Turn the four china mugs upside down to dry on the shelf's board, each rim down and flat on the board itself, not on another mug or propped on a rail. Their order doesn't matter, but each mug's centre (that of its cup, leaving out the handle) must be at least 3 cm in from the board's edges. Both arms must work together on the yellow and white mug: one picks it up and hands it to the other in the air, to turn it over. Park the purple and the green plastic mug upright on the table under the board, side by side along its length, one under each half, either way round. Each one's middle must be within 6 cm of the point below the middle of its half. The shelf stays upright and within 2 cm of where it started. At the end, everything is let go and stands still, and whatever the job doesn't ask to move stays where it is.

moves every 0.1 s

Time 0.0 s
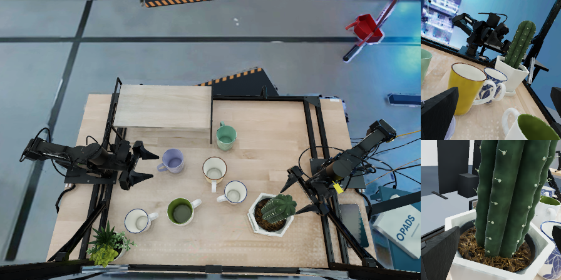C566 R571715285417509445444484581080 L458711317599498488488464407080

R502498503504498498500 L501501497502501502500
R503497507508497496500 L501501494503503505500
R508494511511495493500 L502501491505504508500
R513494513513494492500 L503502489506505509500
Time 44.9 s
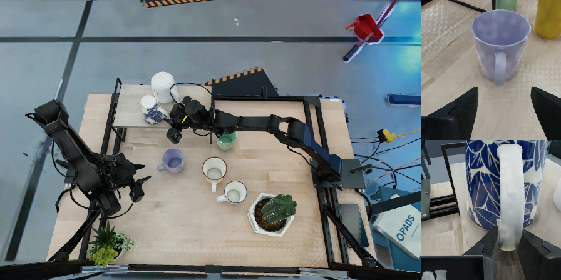C566 R457717369411536528531501595013 L443733320571556543551501414045

R500504500
R500505500500500499522 L503504503500501499500
R500504499500500499522 L507508506499502499500
R501503500500500500517 L513512509
R500501499 L518514511
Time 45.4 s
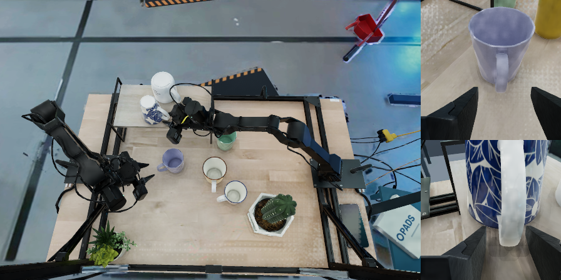C566 R457718369411537528531501595034 L447737323572556541549500413045

R508498497 L519515512501501499500
R516494494 L519514511
R524493492 L515511508
R527490490 L511508506
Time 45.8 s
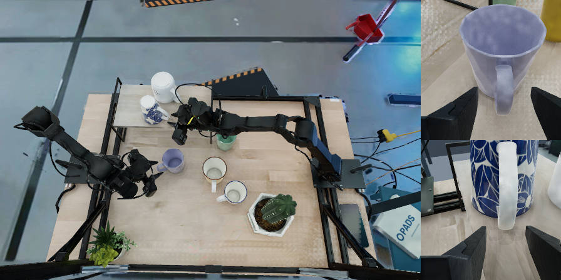C566 R463715366411537528531501595034 L453742326573555540548500412045

R529486487499500498500 L506504503500500500460
R529483485 L502502501500500500460
R519487489 L500501500500500500468
R514487486498499496500 L500500500500500500488
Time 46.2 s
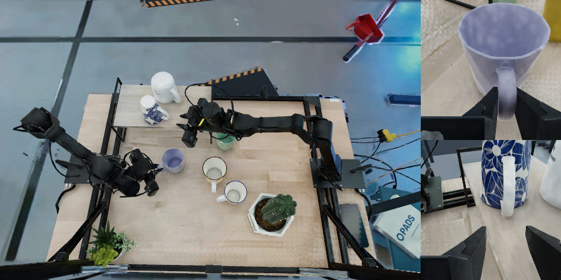C566 R472709361412539528530500595034 L454742327573555540548500412012

R514481481497499492500 L500500500500500500489
R511483483498499493500 L499501500500500500489
R514486481497499493505 L500500500500500500489
R519491478496499490505 L500500501
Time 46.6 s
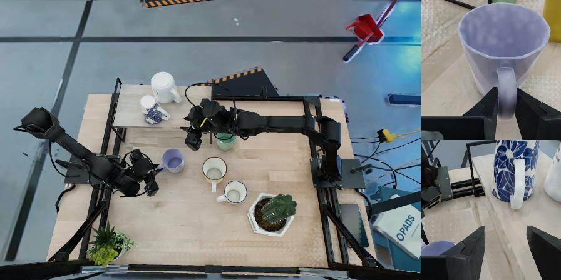C566 R478702354416549525529501596036 L454742327573555540548500412012

R516492482497500492500
R518501483496500492500 L499493500
R524509481494501490500 L499486500
R520508484495501492500 L500487500
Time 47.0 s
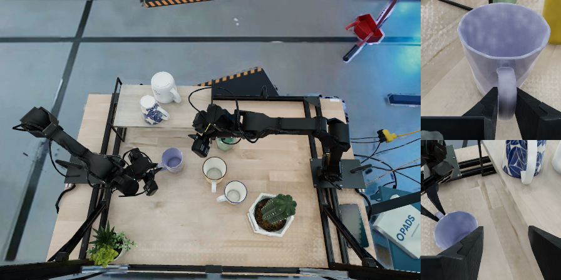C566 R485702346423560521529503596038 L454740327573556540548501412012

R520510484495501493500 L501483500500498500490
R524514483495502491500 L502477501500497500490
R520513485496501492500 L502480501
R520510484495501492500 L503487501499494500490
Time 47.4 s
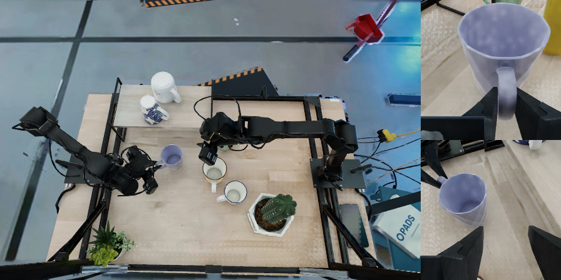C566 R494706340430569519531506595038 L455733327571556543551501414012

R525510482494501491500 L504489502499489500490
R521509484495501492500 L504491502500490499490
R521508483495501492500 L505492502500490500490
R525507479494501491500 L507492503500487501490
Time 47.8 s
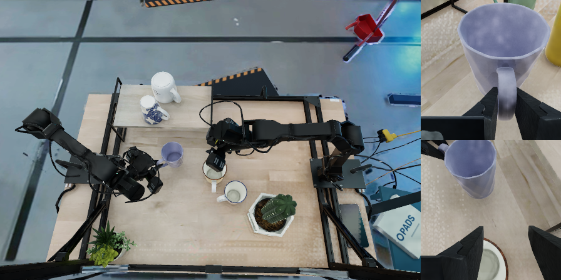C566 R502709333439578515533508594038 L456729328564557552563501422012

R522506483495500492500 L506493502499489500490
R521507483496500492500 L506494502500488499490
R525509480495500491500 L507493502500486500490
R521508482495501492500 L506493502500488499490
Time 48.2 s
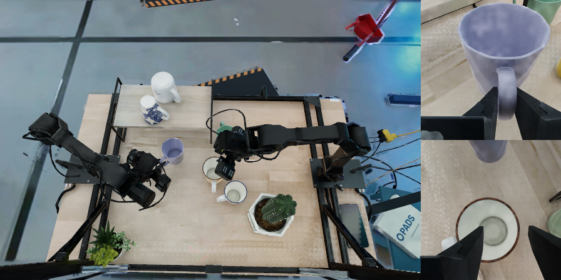C566 R512711325448585510535511593038 L459727328553557563576500435012

R521509483495501492500 L506495502500488500490
R525510481495501491500 L508495502500486500490
R521509484496501492500 L506496502500488499490
R521508484495501492500 L506496504501488500490
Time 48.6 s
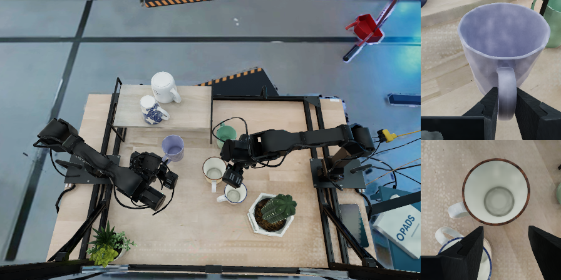C566 R520714319458590506538512592038 L461725329542556571586500449012

R525510480494501490500 L507494505501486500490
R521509483496500492500 L506494505500488499490
R518508486496501493500 L505499500500490499490
R517508487496501493500 L505502496500491500490
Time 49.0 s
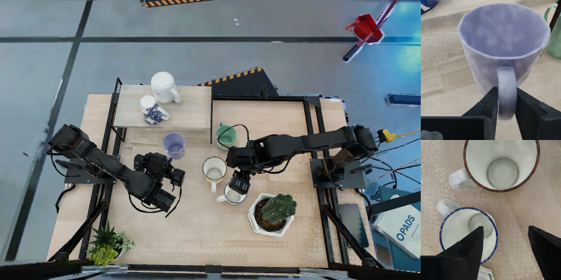C566 R528717312468595500540513591038 L464724330530556577593500463012

R517509486496501493500 L504503497500491500490
R513507489497500495500 L503502498500493500490
R508507493499500497500 L503505501500495500490
R505508496499500498500 L503506504500496500490
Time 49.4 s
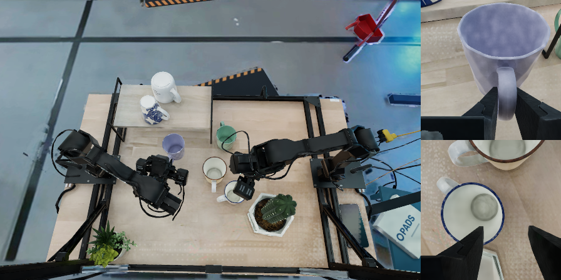C566 R532720308474596497541514590038 L465726329523556580596500472012

R504509497499500498500 L503507504
R502508498 L502505503500498500490
R501506498499501498500 L501504503
R502506498 L501504503500499500490
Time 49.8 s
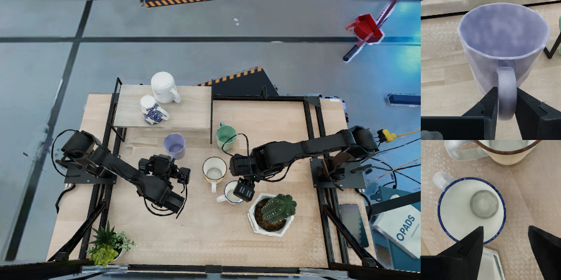C566 R533722307475597496542514590038 L465728331521556580597500475012

R502505498 L502504502500498500490
R502506498 L502504502
R502505498 L501503502
R501503500 L501501502
